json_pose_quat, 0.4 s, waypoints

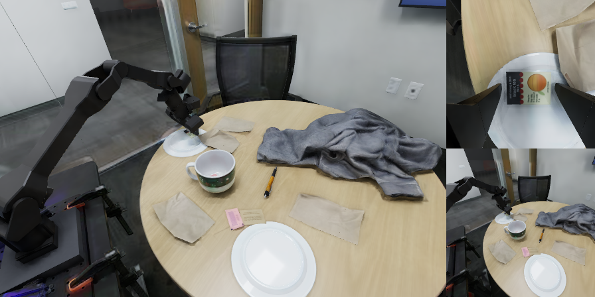R 477 309 29, 30 6 -95, 16 -99 -1, 73. Camera 239 -421 531, 35 69 -63, 86 -51 -8
{"arm": {"position": [0.477, 0.309, 0.029], "rotation": [0.016, -0.985, -0.076, -0.156], "gripper": 0.073}}

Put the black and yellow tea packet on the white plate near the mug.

{"arm": {"position": [0.476, 0.309, 0.024], "rotation": [0.016, -0.985, -0.074, -0.155], "gripper": 0.055}}
